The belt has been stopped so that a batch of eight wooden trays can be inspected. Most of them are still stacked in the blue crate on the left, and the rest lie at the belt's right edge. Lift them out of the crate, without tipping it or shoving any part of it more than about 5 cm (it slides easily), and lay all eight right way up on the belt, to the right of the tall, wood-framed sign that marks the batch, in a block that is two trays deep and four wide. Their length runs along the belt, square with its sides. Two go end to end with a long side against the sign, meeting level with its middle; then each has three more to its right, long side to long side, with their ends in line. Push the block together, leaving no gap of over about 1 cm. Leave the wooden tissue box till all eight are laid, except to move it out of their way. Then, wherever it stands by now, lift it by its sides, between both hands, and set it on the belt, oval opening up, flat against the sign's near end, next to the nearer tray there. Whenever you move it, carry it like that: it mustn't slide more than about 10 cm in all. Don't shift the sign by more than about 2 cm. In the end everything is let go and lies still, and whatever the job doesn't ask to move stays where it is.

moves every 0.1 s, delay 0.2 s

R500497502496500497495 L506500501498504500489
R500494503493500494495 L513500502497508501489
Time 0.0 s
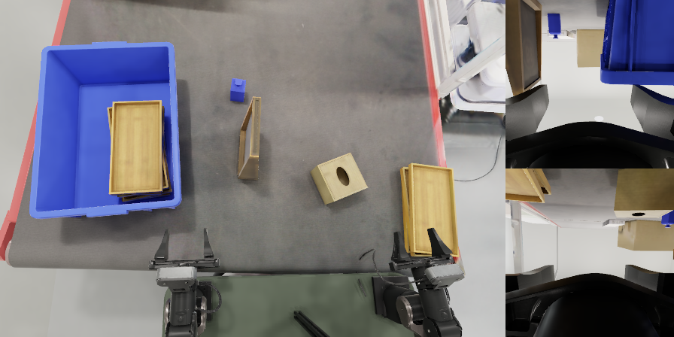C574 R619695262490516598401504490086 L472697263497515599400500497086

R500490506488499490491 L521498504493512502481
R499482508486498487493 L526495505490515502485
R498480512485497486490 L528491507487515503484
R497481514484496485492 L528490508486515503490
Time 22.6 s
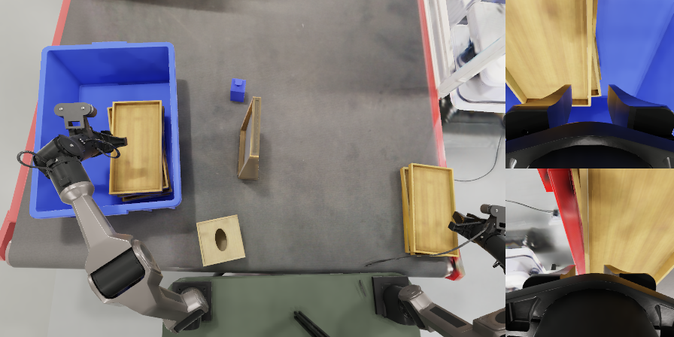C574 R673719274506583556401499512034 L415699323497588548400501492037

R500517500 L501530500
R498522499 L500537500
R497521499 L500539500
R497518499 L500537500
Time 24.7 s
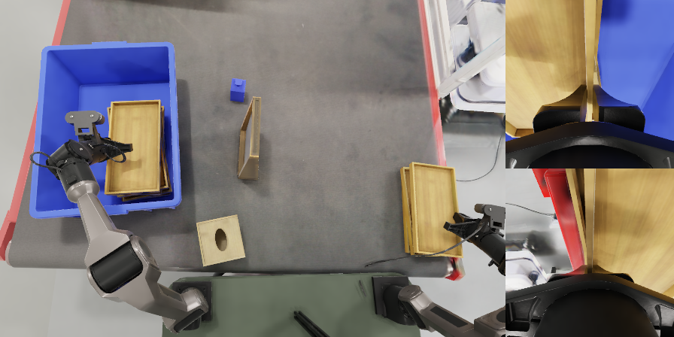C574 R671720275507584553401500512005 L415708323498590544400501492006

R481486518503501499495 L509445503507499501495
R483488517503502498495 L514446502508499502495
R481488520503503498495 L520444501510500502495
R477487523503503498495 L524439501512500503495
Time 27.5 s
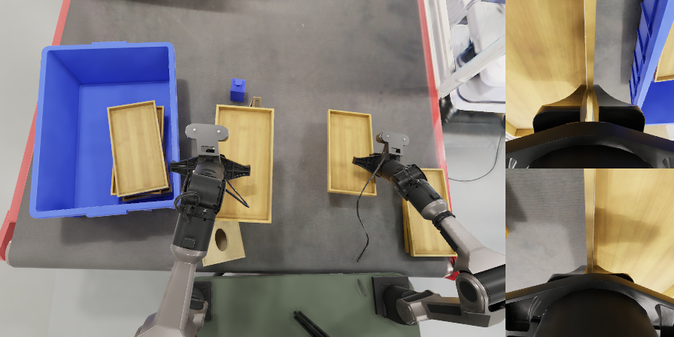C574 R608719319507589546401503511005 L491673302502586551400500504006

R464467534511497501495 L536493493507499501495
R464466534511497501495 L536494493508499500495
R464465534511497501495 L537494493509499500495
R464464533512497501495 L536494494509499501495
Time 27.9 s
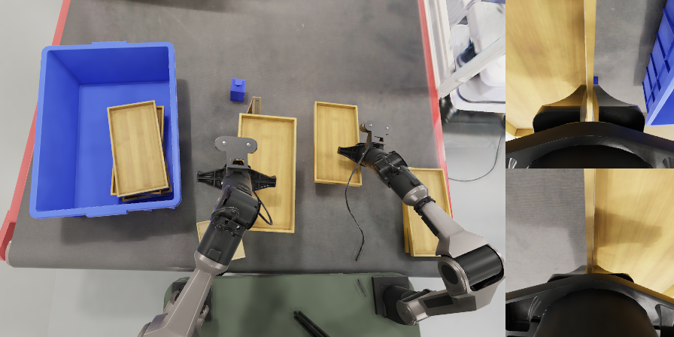C574 R597719327508589545401504510005 L504674297502585553400499505006

R464462533512497502495 L537494495510499501495
R463460533512497502495 L537496496510499501495
R464459533512497502495 L536499497509498501495
R464458532512497502495 L534507498506499502495
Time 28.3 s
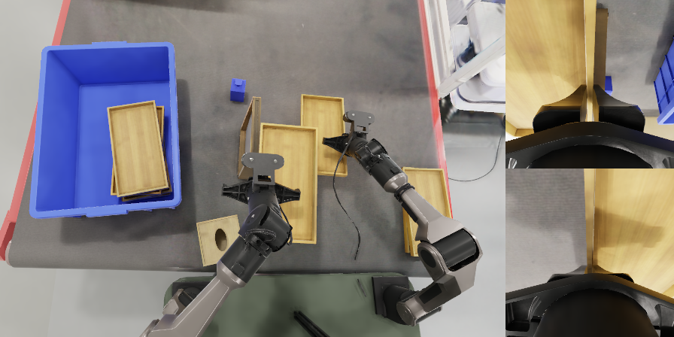C574 R587721334508589544401505509005 L517675291503583556400500505006

R464457532512497502495 L533513499504499502495
R465455531513497503495 L530516499502499502495
R467460530513497503495 L524523501500500503495
R465465527513496502495 L524526502498503502495
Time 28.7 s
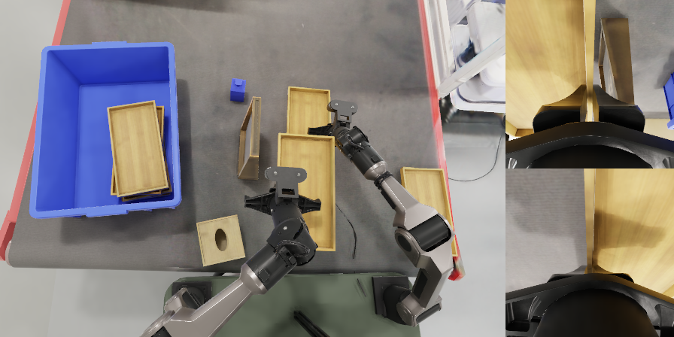C574 R578722342509590544401505509005 L528681287501583556400500502006

R465468525513496502495 L523527503497505502495
R468468520513496502495 L521531505498505500495
R477465519514497503495 L511534506499503501495
R485462519514498503495 L506535507500502502495
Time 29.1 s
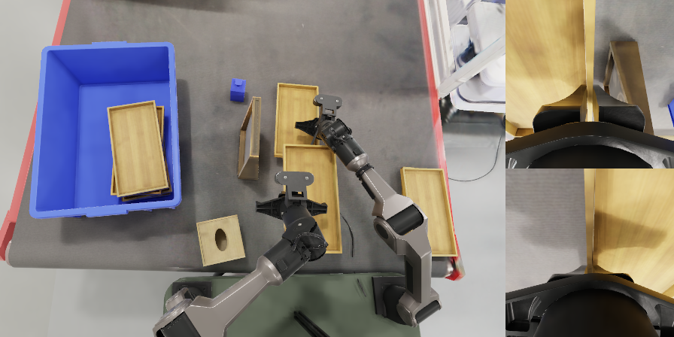C574 R569729348509590543401506508005 L535692285500587549400499502006

R492460517513498502495 L504535508
R494458515513498502495 L504536508504501501495
R496456512512498501495 L504535509505500501495
R496455512512498501495 L505533509505501501495
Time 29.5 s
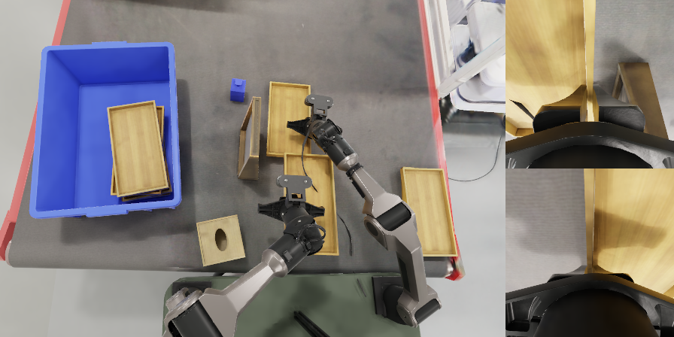C574 R565731350507589544400504508005 L537706284500589545400499503006

R496455512512497501495 L505529509505502501495
R497455511512497501495 L504524508505502501495
R497457510511498501495 L504519507505502502495
R497461509510498502495 L503510507505502502495
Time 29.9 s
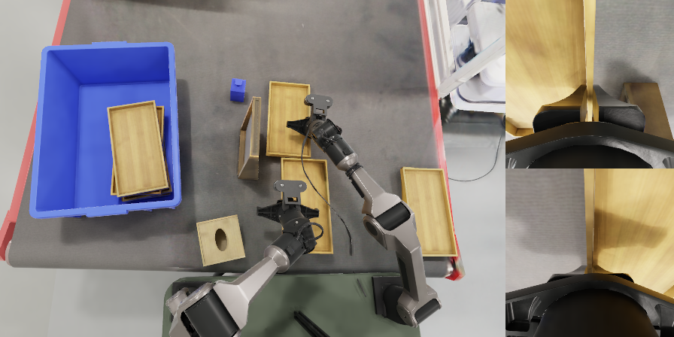C574 R565731350507589545400504508005 L537720284500589545400499502006

R496468508508499503495 L503507507504502502495
R496480506506499503495 L502505507504502502495
R498492503503500502495 L501506506504502502495
R499499501 L500505506504502502495
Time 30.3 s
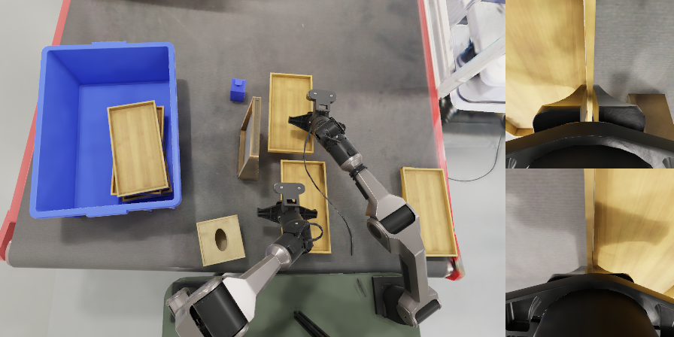C574 R564722353506585552400504506005 L538726284500589546400499502006

R500502500 L500504506504502502495
R500503499 L501503506504502502495
R500502500 L501503506504502502495
R500502500 L501501505504502503495
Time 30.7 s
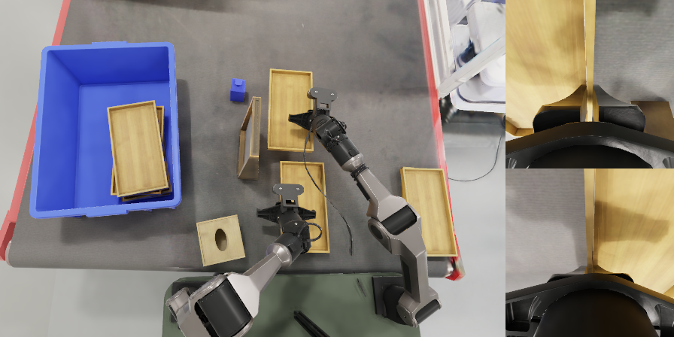C574 R564721353505584554400503506005 L538729285500589546400500501006

L500499505503502503495
L500496505503502503495
L500494506503502502495
L500494506504502502495
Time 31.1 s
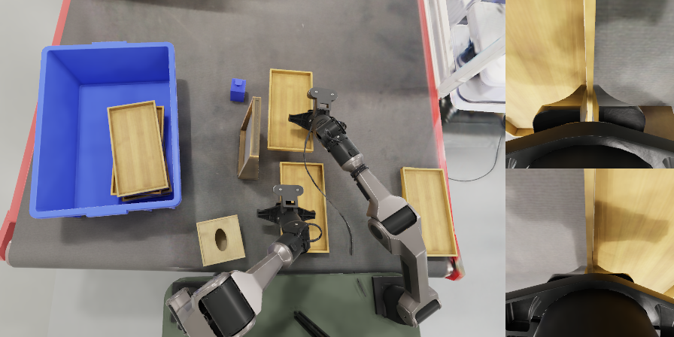C574 R564721353505584554400502506005 L539731285500589546400500501006

L500494505504502502495
L500494505503502502495
L499496503
L500496502
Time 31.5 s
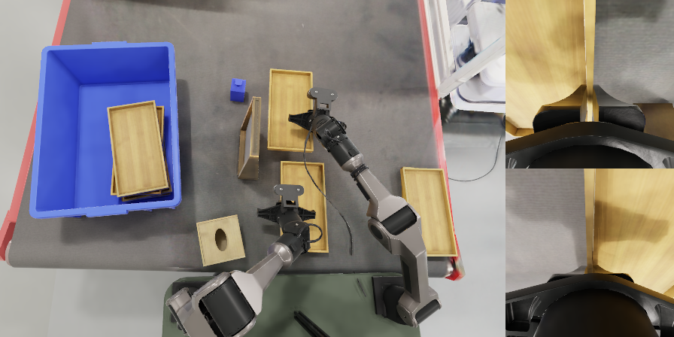C574 R564721353505584554400502506005 L539731285500588548400499503006

L501497502
L500497501
L499498501
hold
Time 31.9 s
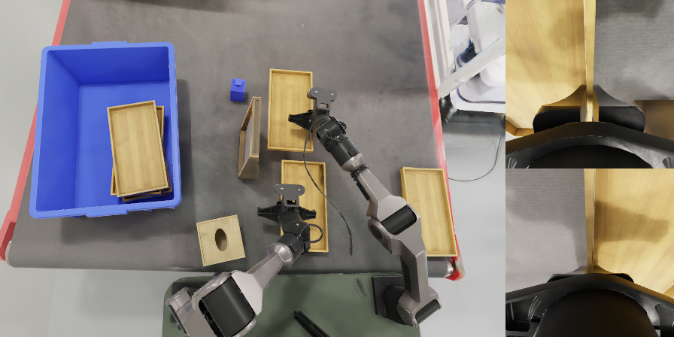C574 R564721353505584554400503506005 L539731286500587549400498504006

hold
R498507500 L500501500
R495515501 L501504499499501500495
R492525502501500500495 L502506499
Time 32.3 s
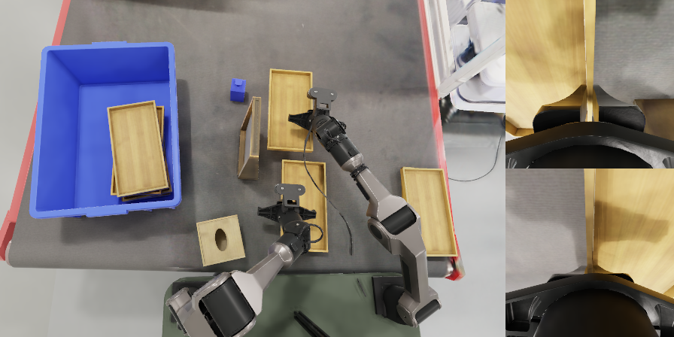C574 R564721353505584554400502506005 L539730286500587549400498504006

R491532504 L502508499
R493534503 L502510499498501500495
R496534501 L501511499
R498526500 L501511500
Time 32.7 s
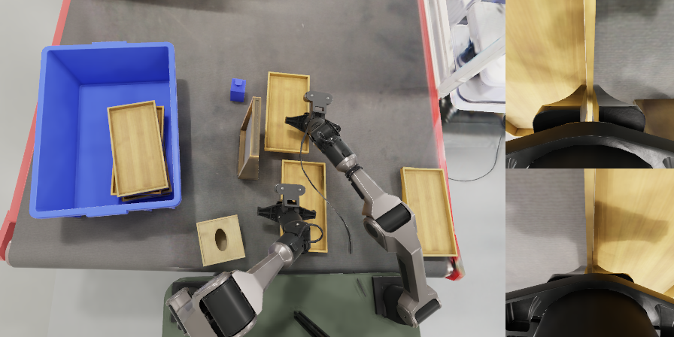C574 R562729354506584554400502507005 L539731286500587548400497505006

R500518501 L502510499
R500509501 L502512499
R501507500 L501513499
R500506499 L500512499
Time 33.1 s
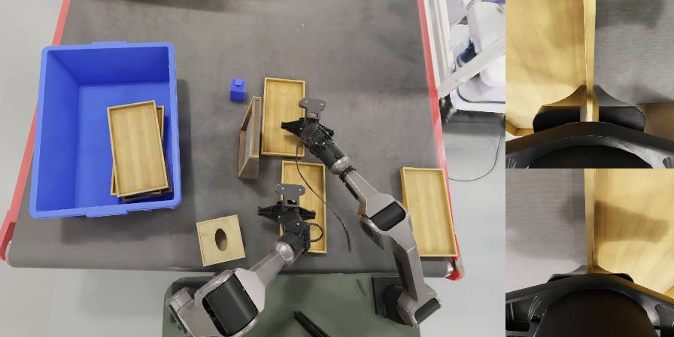C574 R561736354505584554400502507005 L539733286500588548400496506006

R498506499 L499510498
R497506499 L499508497
R497506499 L499507497
R499508498 L499507497
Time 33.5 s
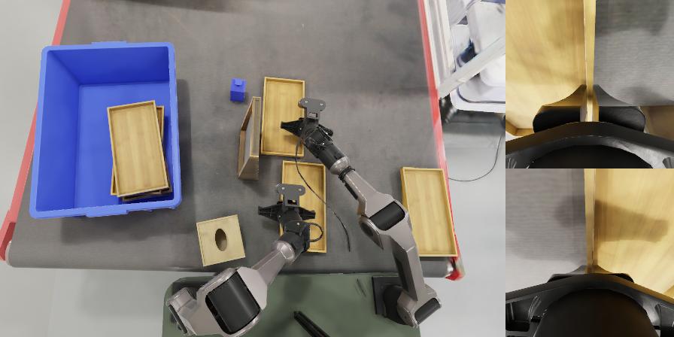C574 R560737355505583555400501507005 L540734286500588548400497506006

R500510497 L499507497
R500510497 L499506498
R500510497 L498505498
R500510497499500498517 L498504498499500501517
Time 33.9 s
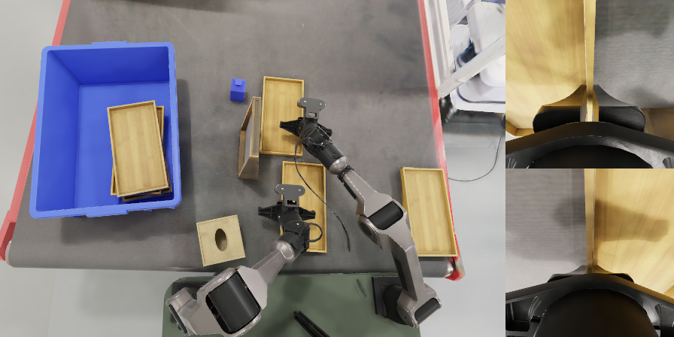C574 R560737355505583556400501507005 L540735286501588548400498506006

R501510497499500498517 L498503498499500501517
R501509497499500498511 L498502499500500501511
R502509497 L498501499
R502509497
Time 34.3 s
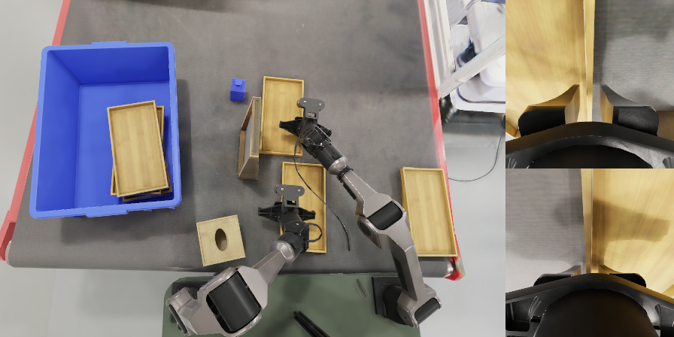C574 R559737355505583556400501507021 L540736286501588548400498505021

R502509497
R502495497 L500485500
R502482497 L500469500
R503463497 L497448499501500500505
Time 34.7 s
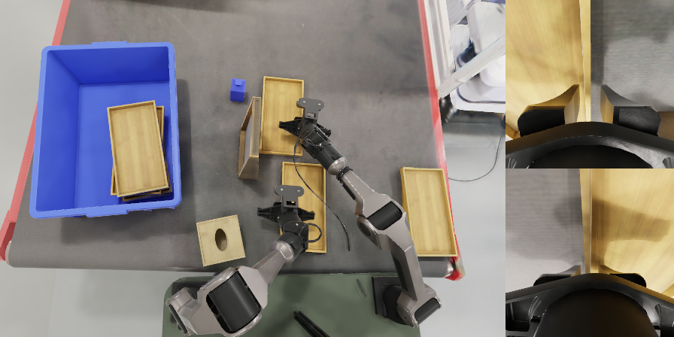C574 R559737355505582557400501507021 L540736286501588547400498506021

R503445498 L495432499502499500505
R510445494 L491435498502499500507
R518452489 L487444498502499500505
R524460487 L485451499
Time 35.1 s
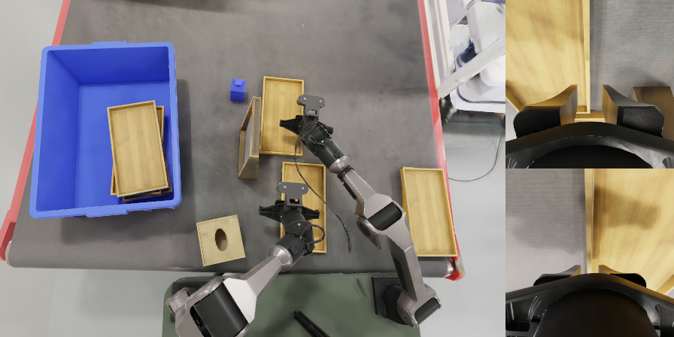C574 R560731354507584554400504507021 L539721285501587549400498505026

R521471493 L488464500
R524479493502500502500 L484465501502500500500
R527484490 L479465502
R532487487 L475460503503500500500
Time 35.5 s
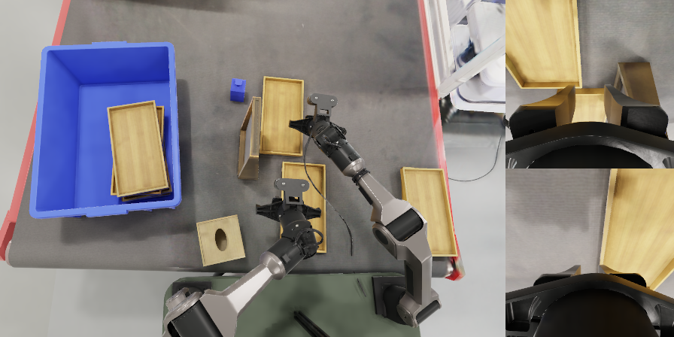C574 R565722349507585553400504506021 L535707285500587549400498504030

R525487492 L481468503
R526487492502501502500 L478473503502500500506
R528488489 L473475504502501499506
R532490486 L468473505
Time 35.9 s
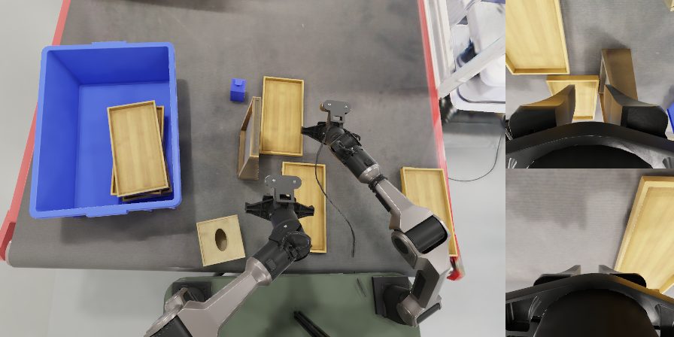C574 R574721343506585552400504505021 L528697285499586551400497503031

R534491485501500501505 L463477505502501500500
R535492485501500501505 L461483505
R534493485 L461487505502501501500
R534494484 L460489505
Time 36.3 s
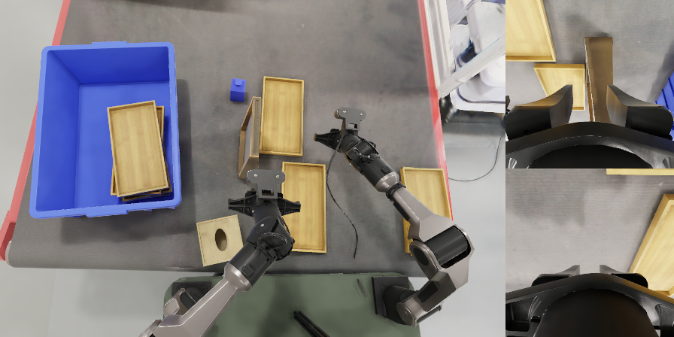C574 R583719337506585552400503506024 L517689286500585552400499503035

R534496484501499501500 L460491506
R533496485 L462492507502502499500
R533498485 L463493509502502499500
R532499483500500502500 L464492511503502499500
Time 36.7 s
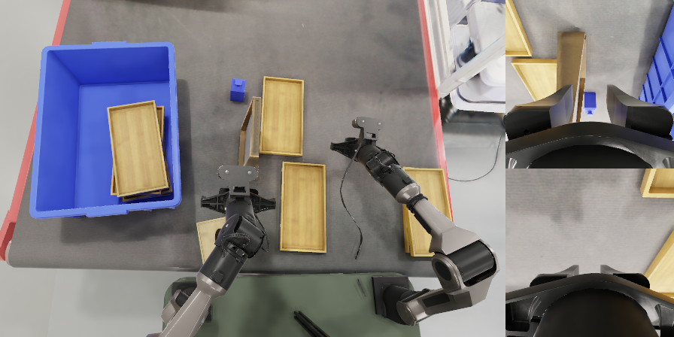C574 R595718330506585552400503505025 L501685287499585552400498502035

R532500483 L466491514504502498500
R532501483499500502500 L466491516504502498500
R532501484 L465492518504502498500
R531502484 L466492519504501498500
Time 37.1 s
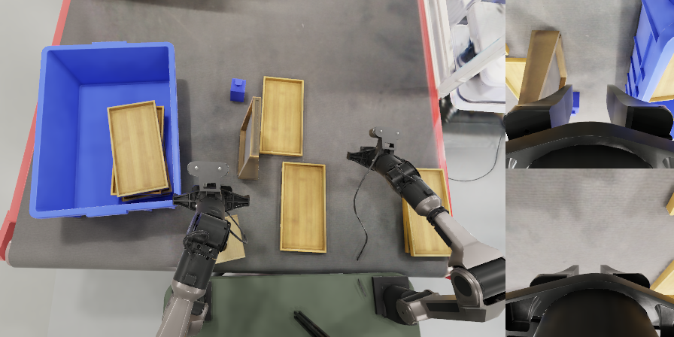C574 R606717323505585552400503504025 L487684288498586551400498501035

R531503484499500502500 L466490522505500498500
R531503483 L466489526505500498500
R530503484 L465492527504499498500
R530503484499500503506 L465493528504498498500
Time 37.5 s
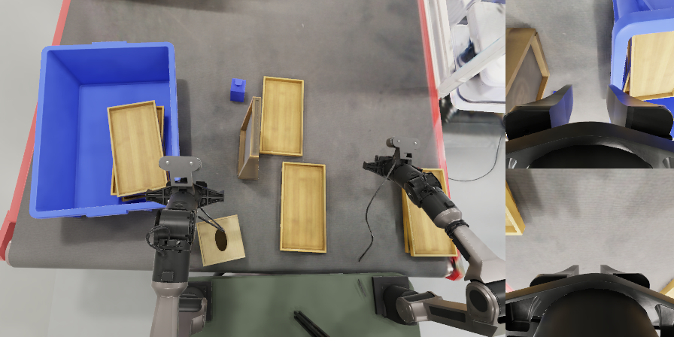C574 R616716316505586551400503504025 L473683291497586551400497500035

R531504485499500503506 L464494529504498497500
R531504485 L464494529504497497500
R530505485 L464495530503497497500
R531505486 L464496530503496498500
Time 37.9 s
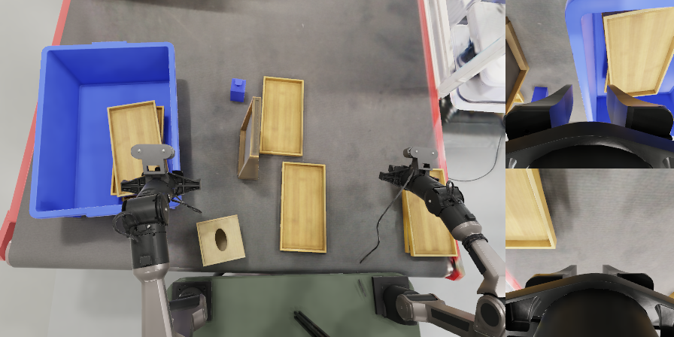C574 R627716308503587550400503502031 L460682296496586550400497496035

R531505486499502502500 L465496530503496498500
R531505486499502503500 L464496529503496497500
R532505485499501503500 L464495529503495497500
R530507483498501504500 L464495529503495497500
